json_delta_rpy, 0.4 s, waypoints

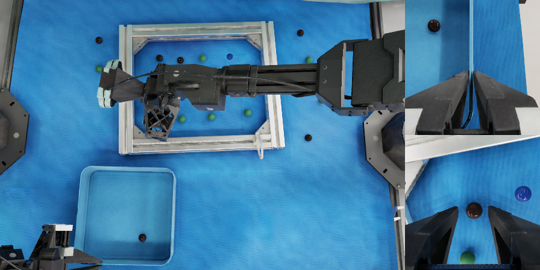R 60 89 22, 2 18 -98, 99 -11 0, 28. L -258 193 62, 0 -73 -68, -100 0 0, 3. Camera -159 11 791, 21 -3 -98, 2 -100 3

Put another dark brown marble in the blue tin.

{"right": {"position": {"x": 1.0, "y": 2.4, "z": -6.3}, "rotation": {"roll": 0.1, "pitch": 0.0, "yaw": -0.2}}, "left": {"rotation": {"roll": 0.0, "pitch": -0.1, "yaw": 0.0}, "grip": 0.00}}
